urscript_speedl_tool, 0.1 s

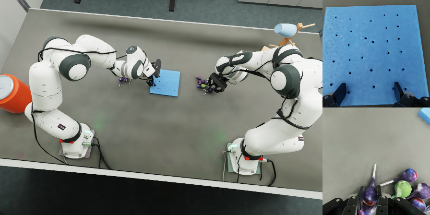R 363 1189 560, -39 89 -23, -68 -11 73, 26. L -22 1187 636, 37 93 -5, -14 1 -99, 85. Camera 1206, 2 94 34, 100 -2 0

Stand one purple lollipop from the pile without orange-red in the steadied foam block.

speedl(in_tool([0.007, 0.003, -0.019, 0.00, 0.00, 0.00]), a=5) # right
rq_move(254) # right
speedl(in_tool([-0.004, 0.000, 0.001, 0.01, 0.00, -0.04]), a=5) # left
rq_move(14) # left
